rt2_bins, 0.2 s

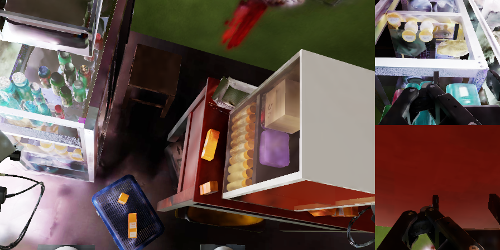R 325 -652 847, 45 6 -89, -13 99 1, 66. L 348 484 825, 43 -3 -90, 7 100 0, 64. Camera 129 216 1751, 33 -26 -91, 1 -96 27

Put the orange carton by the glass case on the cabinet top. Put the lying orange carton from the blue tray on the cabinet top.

0 111 138 137 128 129 154 88 121 111 115 132 134 123 90
